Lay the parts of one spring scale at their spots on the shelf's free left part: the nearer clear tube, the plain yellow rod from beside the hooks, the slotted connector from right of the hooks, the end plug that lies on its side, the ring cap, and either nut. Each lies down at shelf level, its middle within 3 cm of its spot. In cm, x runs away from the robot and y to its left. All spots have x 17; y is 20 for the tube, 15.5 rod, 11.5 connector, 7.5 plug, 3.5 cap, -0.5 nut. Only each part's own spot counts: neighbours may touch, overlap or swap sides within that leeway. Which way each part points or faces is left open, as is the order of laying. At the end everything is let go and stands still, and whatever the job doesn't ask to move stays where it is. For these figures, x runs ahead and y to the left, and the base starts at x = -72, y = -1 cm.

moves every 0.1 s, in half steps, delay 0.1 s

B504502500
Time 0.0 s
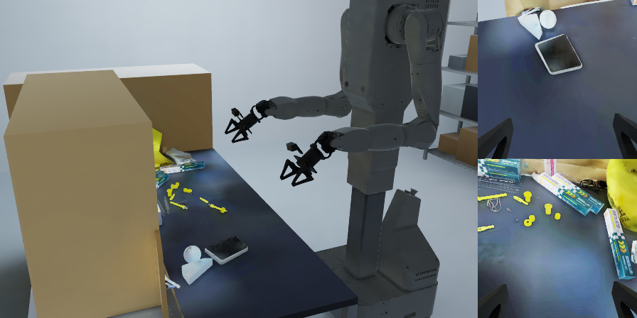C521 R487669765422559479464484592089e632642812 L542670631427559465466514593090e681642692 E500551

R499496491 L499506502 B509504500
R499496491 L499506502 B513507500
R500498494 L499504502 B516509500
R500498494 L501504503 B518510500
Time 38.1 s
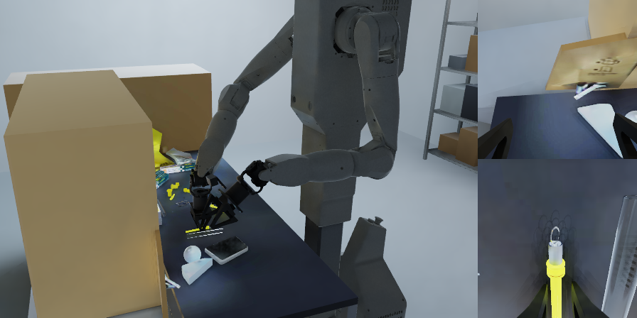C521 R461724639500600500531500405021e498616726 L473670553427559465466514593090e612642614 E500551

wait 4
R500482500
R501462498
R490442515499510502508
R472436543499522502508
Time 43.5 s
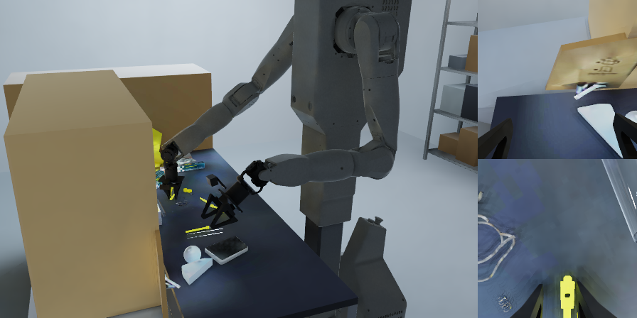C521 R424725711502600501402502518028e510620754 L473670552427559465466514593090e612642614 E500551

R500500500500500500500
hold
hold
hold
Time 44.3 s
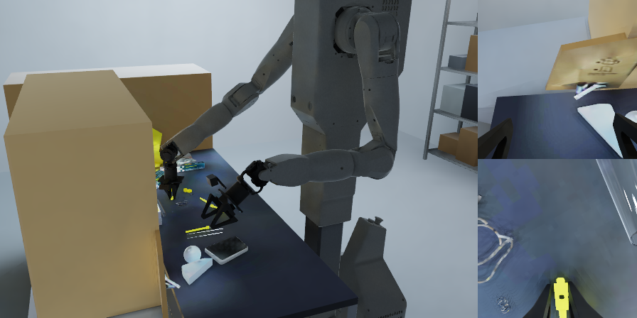C521 R425724711502600501402502518010e510620753 L473670552427559465466514593090e612642614 E500551

R498500499500500500491
R497500501500500500491
R500500500500500500491
R499486502
R500470500
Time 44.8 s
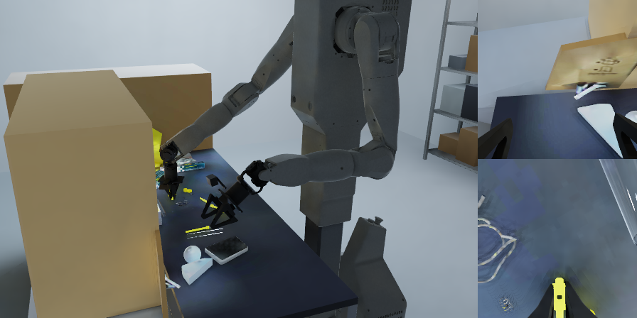C521 R425724711502600501402502518010e510620754 L473670552427559465466514593090e612642614 E500551

R500448496
R499436504
R497458507
R501486509
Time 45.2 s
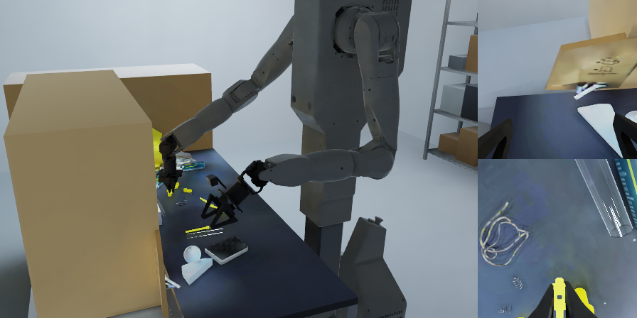C521 R423714709501600500401501516010e509618758 L473670552427559465466514593090e612642614 E500551

R505502509
R506502500
R505500498
hold
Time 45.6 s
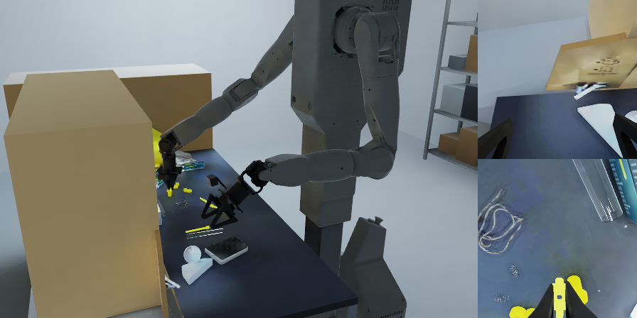C521 R423713712501600501402501517010e509617761 L473670552427559465466514593090e612642614 E500551

hold
hold
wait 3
R507492488499488502491
R517484474500474500491
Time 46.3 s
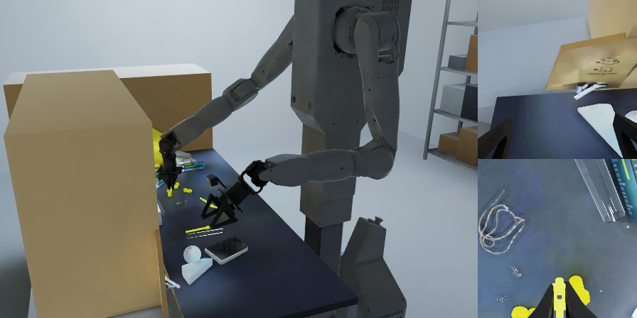C521 R424713711501600501401501517010e509617761 L473670552427559465466514593090e612642614 E500551

R531482450500460500491
R534486438499454502491
R535486428497446501491
R531486428497440503491
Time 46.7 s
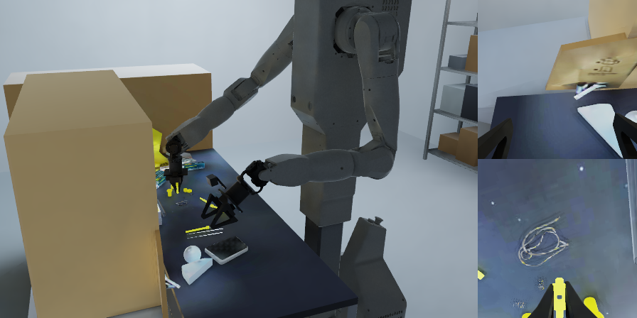C521 R432712701502600502401503488010e509616762 L473670552427559465466514593090e612642614 E500551

R532488427499434504491
R535492428499430502491
R536492426497428501491
R532492427497426501491
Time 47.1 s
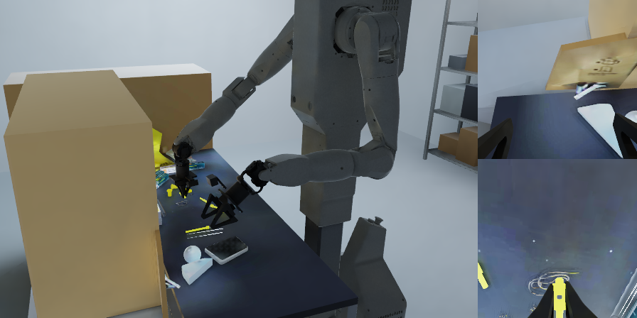C521 R442712686501600502422502438010e506615760 L473670552427559465466514593090e612642614 E500551

R533490423497426501491
R534490421497426501491
R534492421497428501491
R534494421497430501491
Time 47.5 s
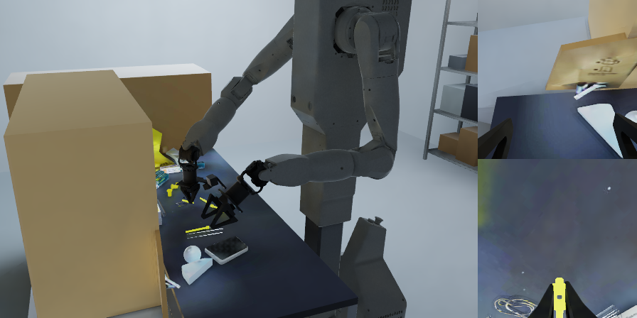C521 R451712671501600502465502406010e502614755 L473670553427559465466514593090e612642614 E500551

R535496419497434501491
R537500420497436501491
R535512424497444501491
R535520428497450501491
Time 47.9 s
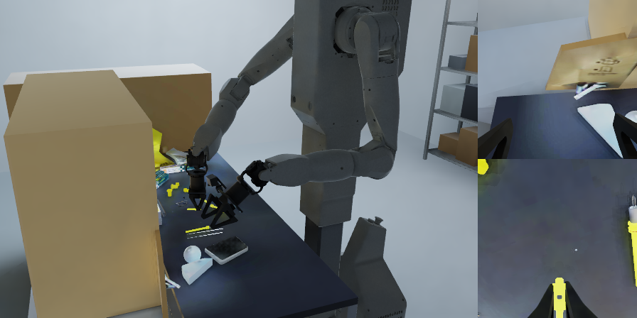C521 R458713658500600501505501400010e500614748 L473670553427559465466514593090e612642614 E500551

R522534451498460499491
R513542468500468500491
R499536487502484501491
R495528496
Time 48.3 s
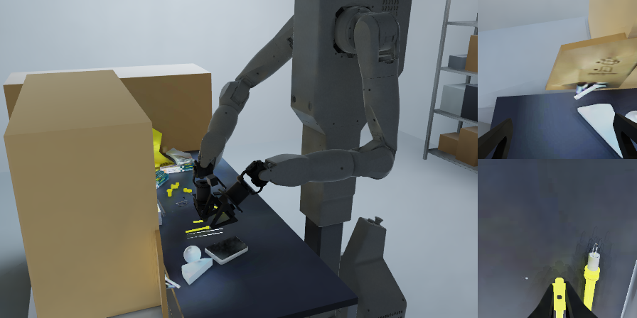C521 R464721648500600500532500405010e499616738 L473670553427559465466514593090e612642614 E500551

R495520502
R495514502
R498506499500500500516
R497502501500500500516
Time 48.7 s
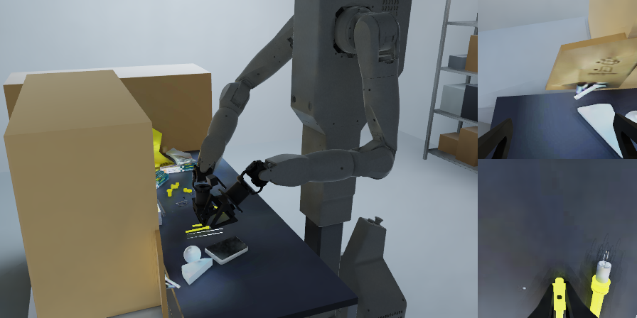C521 R463724649499600500532501405010e499616736 L473670553427559465466514593090e612642614 E500551

R498500499498500499513
hold
hold
hold
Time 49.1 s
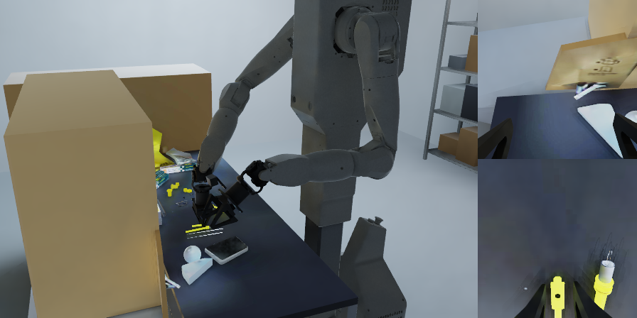C521 R462724649499600500531500405023e499616736 L473670553427559465466514593090e612642614 E500551

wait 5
R499480502
R500458500
R494440530500504500514
R475430568499510502514
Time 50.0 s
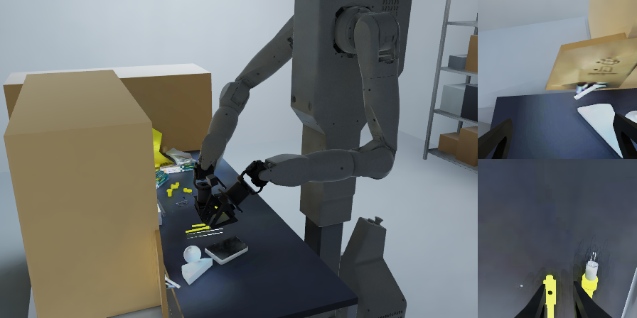C521 R465720648501600499533499405026e499615740 L473670553427559465466514593090e612642614 E500551

R457452617501516503508
R452478647503520503500
R457496655504524501500
R465502652503524499500
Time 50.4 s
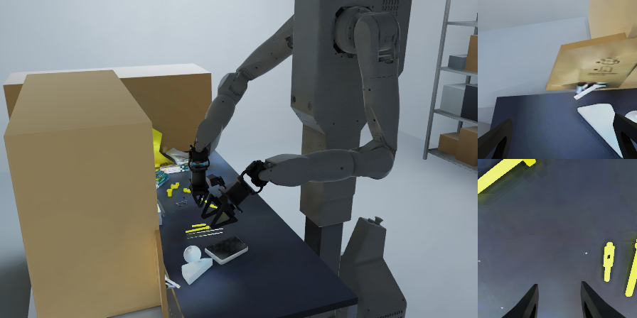C521 R457710668499600499523499403036e498608757 L473670553427559465466514593090e612642614 E500551

R468504649503526499500
R467504646502528501500
R467502642502528501500
R467502642502526501500
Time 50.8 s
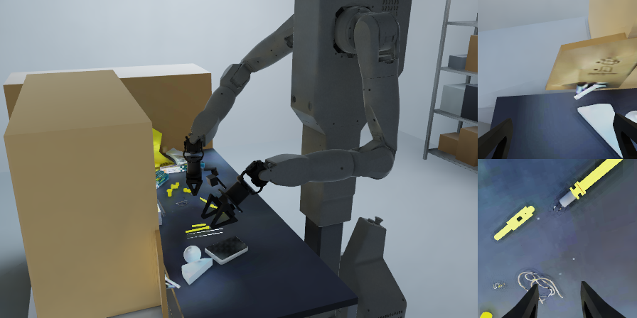C521 R449710699499600500503500400036e502600777 L473670552427559465466514593090e612642614 E500551

R469506630502526501500
R472508623502526501500
R476514602502524501500
R481518585503522499500
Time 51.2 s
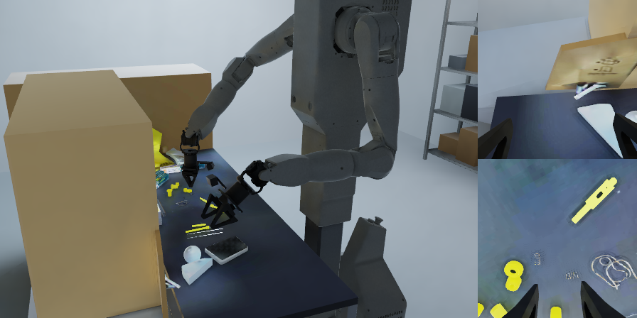C521 R444711722499600500487500401036e505595786 L473670552427559465466514593090e612642614 E500551

R487524559503518499500
R494528532500514500500e513516499
R500518511499508502500e512516498
R506512500
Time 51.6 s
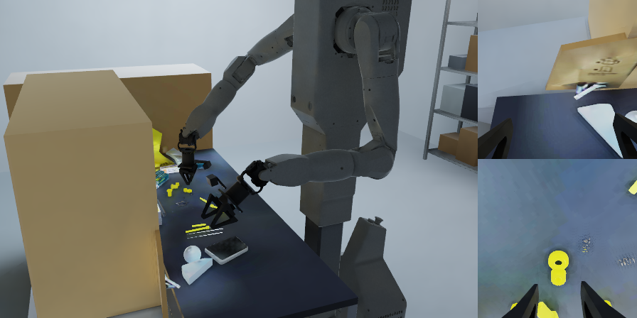C521 R440714731499600501477500403036e507595788 L473670552427559465466514593090e612642614 E500551

R507506499
R503504499
R501502498
hold
R506506502500510500500
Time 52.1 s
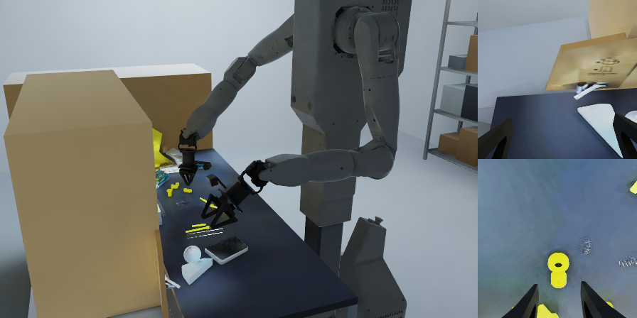C521 R441715731499600501476500403036e508596788 L473670552427559465466514593090e612642614 E500551

R511510504499520497500
R511518504499514497500
R504522501
R499526502
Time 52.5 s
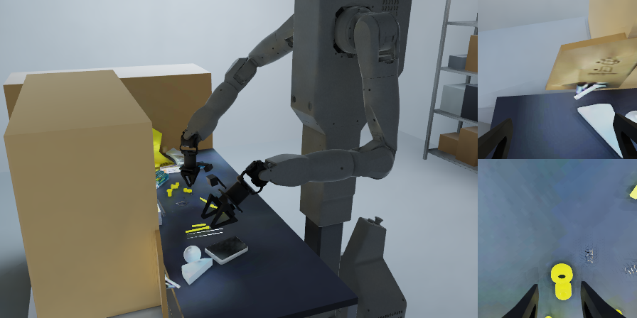C521 R443717731500600500469500405036e509597788 L473670552427559465466514593090e612642614 E500551

R498532499
R500528500
R503524499
R504516500
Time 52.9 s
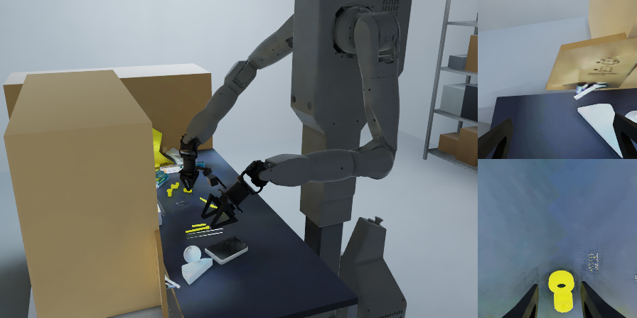C521 R442722731499600500468500405036e509600785 L473670552427559465466514593090e612642614 E500551

R502512501
R501506503500500500477
R501504503502500501477
R502502501500500500488
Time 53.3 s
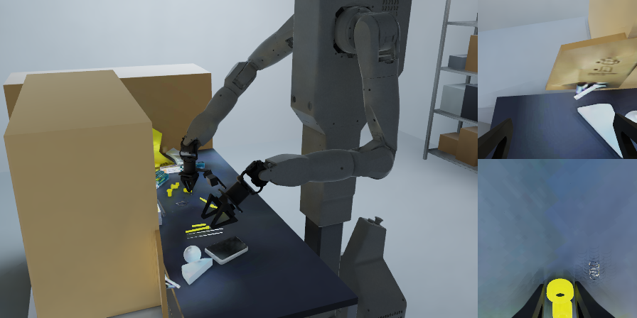C521 R442724731499600500468499405021e509601784 L473670552427559465466514593090e612642614 E500551

R502502501501498498493
R503502503501498498493
R502502501500500500493
R502486501
R502468501
R500448500
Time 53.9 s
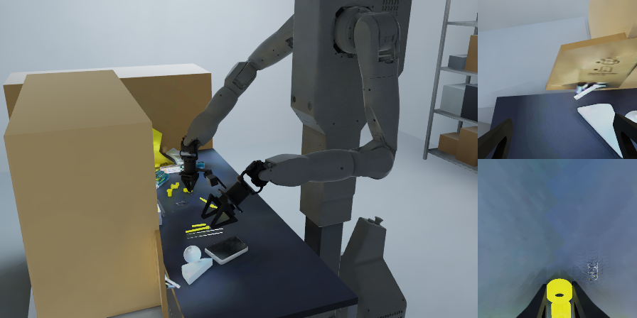C521 R444722729500600499469499405021e509599786 L473670552427559465466514593090e612642614 E500551

R494434509
R489454511
R487480510
R491496507
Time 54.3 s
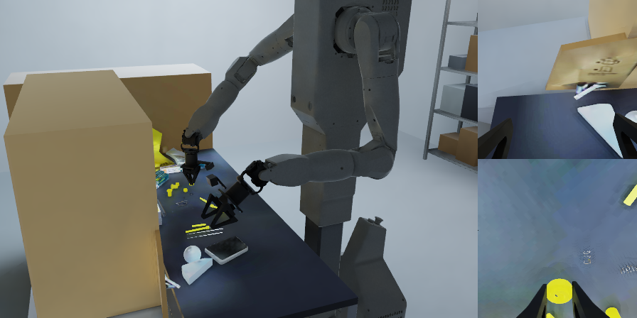C521 R444714732500600500469500405021e509596790 L473670552427559465466514593090e612642614 E500551

R497498497
hold
hold
hold
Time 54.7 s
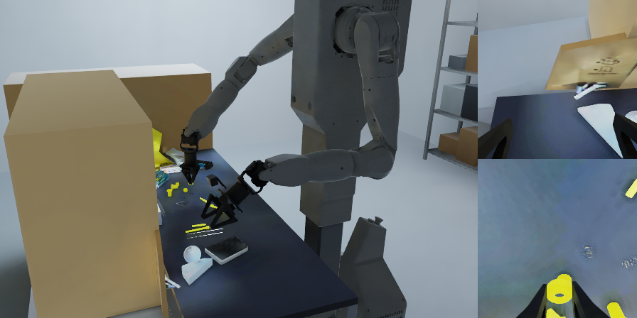C521 R443714732499600500468500405021e509595790 L473670552427559465466514593090e612642614 E500551

hold
R502490486
R504482469
R508482428
R511488397
R518492365
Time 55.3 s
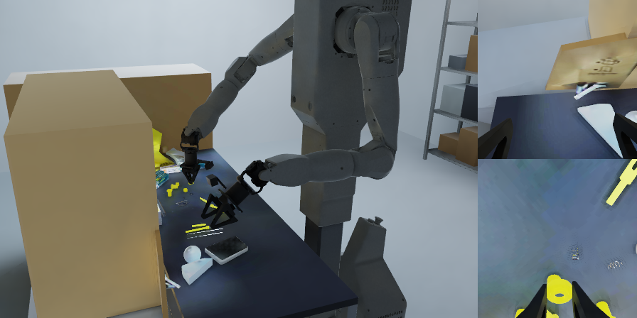C521 R445712725500600503468502405021e508597788 L473670552427559465466514593090e612642614 E500551

R522496349
R519498350
R518500354
R517504360
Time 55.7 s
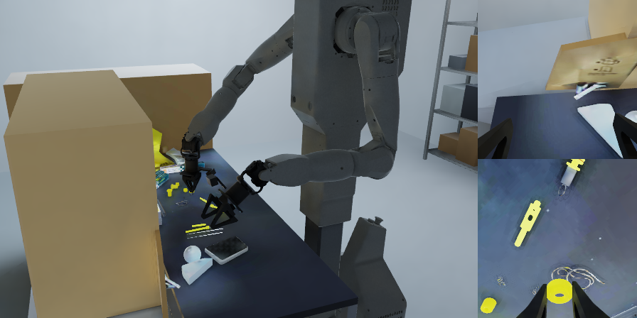C521 R448711698500600501468501405021e505605775 L473670552427559465466514593090e612642614 E500551

R518510369
R518522386
R516530401e504542415
R512540434e510536431
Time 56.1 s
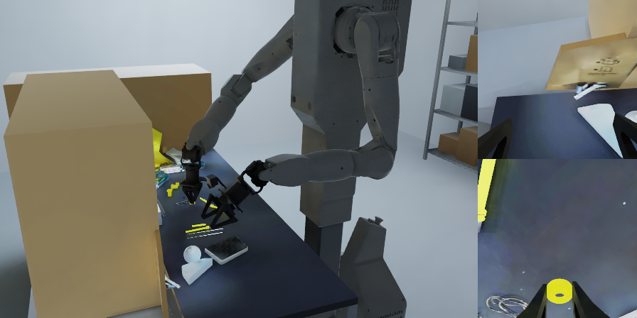C521 R451714672499600500469500405021e503613757 L473670553427559465466514593090e612642614 E500551

R509550456
R509548482
R505542504
R506528507
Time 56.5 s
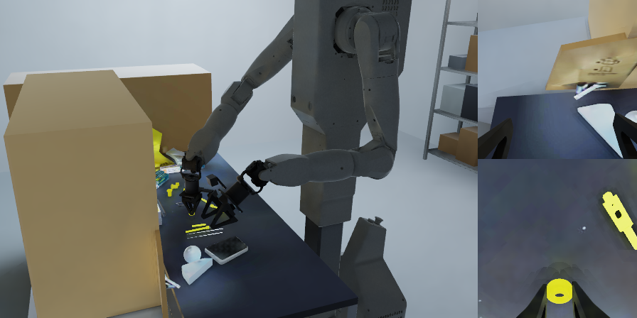C521 R451721665499600499467499405021e504617747 L473670553427559465466514593090e612642614 E500551

R504518501
R503510499501498498516
R505506498501498498516
R505504498500498500511
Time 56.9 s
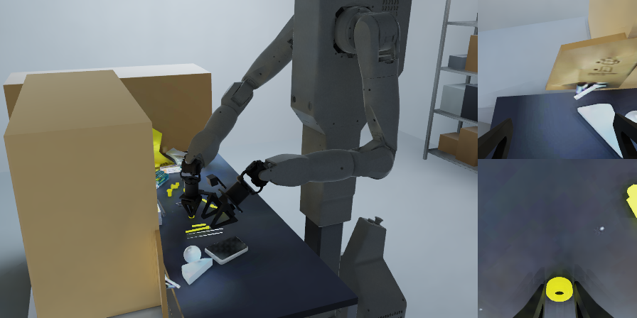C521 R451723667499600500467500406034e504618747 L473670553427559465466514593090e612642614 E500551

R504504500
R504504501
R504504501
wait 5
R500478500
R500456500
R488438530498506499500
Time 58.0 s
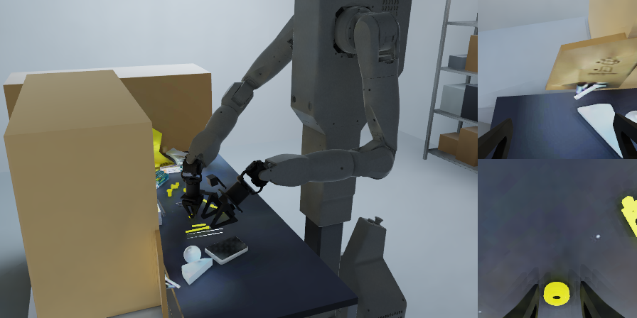C521 R453721665500600500470500405035e504617750 L473670553427559465466514593090e612642614 E500551

R470434574500516500500
R451452622501524503500
R446476651503528503500
R457498655504530500500
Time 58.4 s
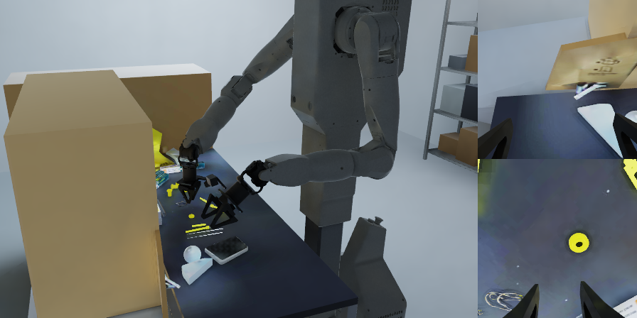C521 R446710678499600498459498409035e503612761 L473670553427559465466514593090e612642614 E500551

R465506652503532497500
R462504644503534499500
R456502642502536501500
R456500642502538501500
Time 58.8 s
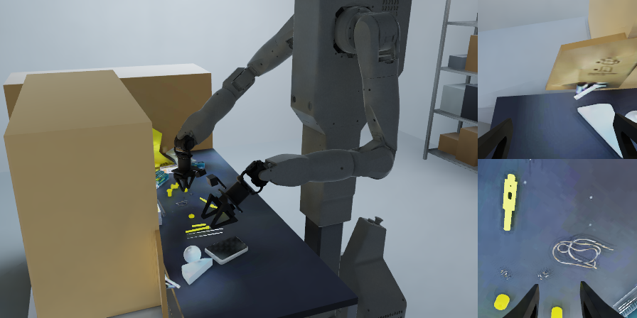C521 R438710710500600500438500422035e507605777 L473670552427559465466514593090e612642614 E500551

R456500642502538501500
R463504634502536501500
R465508624502534501500
R473512599503530499500e514502512
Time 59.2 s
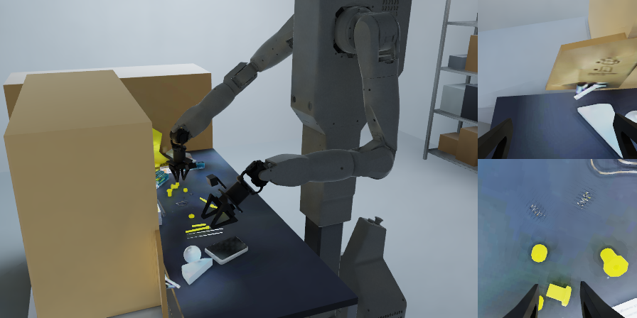C521 R430710733499600499422499438035e509602784 L473670552427559465466514593090e612642614 E500551

R475516583503528499500e512508503
R489528549500522500500
R498534527500518500500
R503522508501510498500
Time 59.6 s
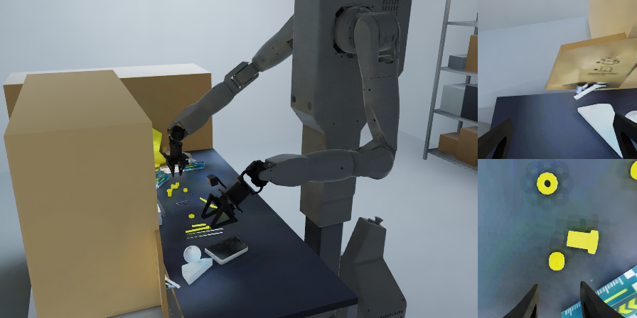C521 R425714750499600501411499454035e511602785 L473670552427559465466514593090e612642614 E500551

R503508497
R498500495
hold
hold
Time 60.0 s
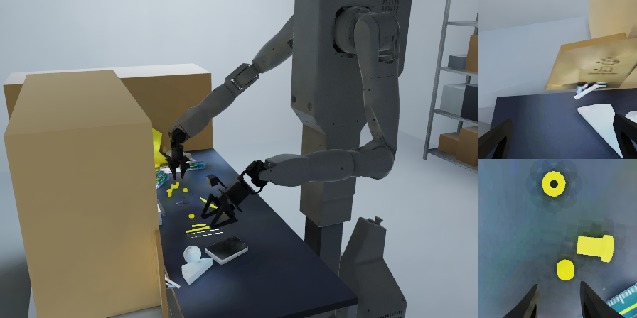C521 R427716750500600501411500455035e511603784 L473670552427559465466514593090e612642614 E500551

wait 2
R493500501
R488500504
R492508503
R496516500
R501526498
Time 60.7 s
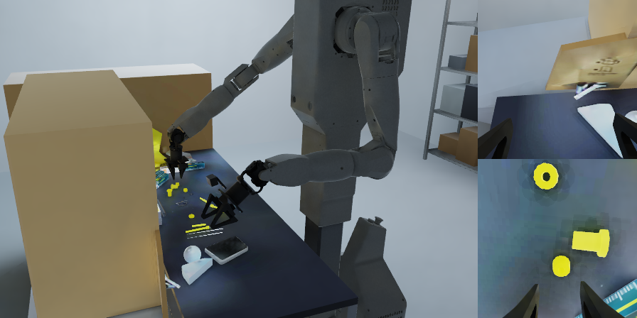C521 R425717751500600502410500456035e511604783 L473670552427559465466514593090e612642614 E500551

R500530496
R500526496
R500522496
R499514497
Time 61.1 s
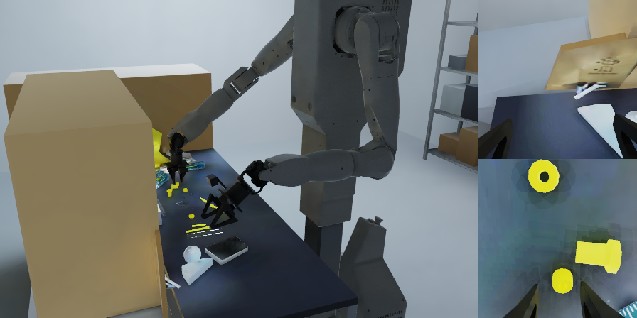C521 R425722750500600501410501456035e510607779 L473670552427559465466514593090e612642614 E500551

R498510499
R500504500497498501474
R499502502497498501474
R501502503500498500486
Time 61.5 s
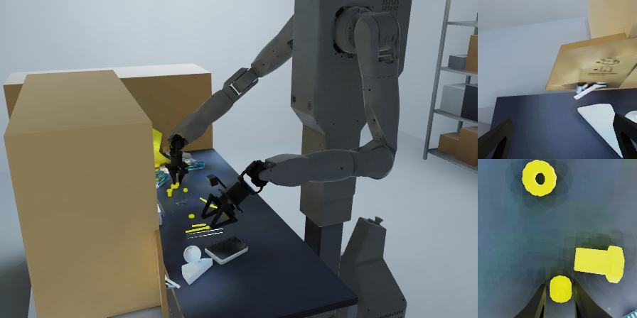C521 R425723750499600501410500456020e510607778 L473670552427559465466514593090e612642614 E500551

R500500500500500500495
R500500500500500500495
R501500503500500500494
R499484502500500500504
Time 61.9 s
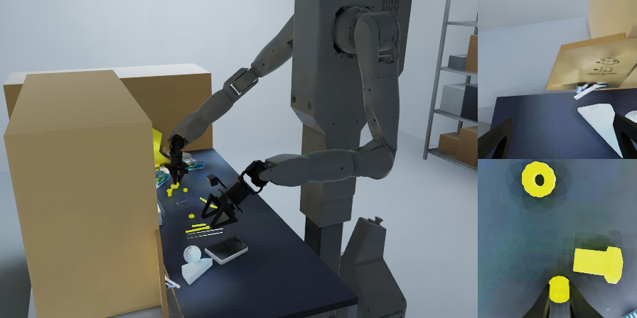C521 R425723750499600501410500456015e510607779 L473670552427559465466514593090e612642614 E500551

R499470502
R500448500
R496434509
R497458512
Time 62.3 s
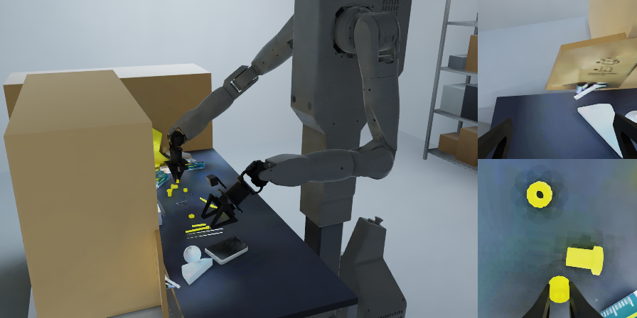C521 R425715748500600499411499455015e510604782 L473670552427559465466514593090e612642614 E500551

R498486510
R501502507
R505506498
R506504496
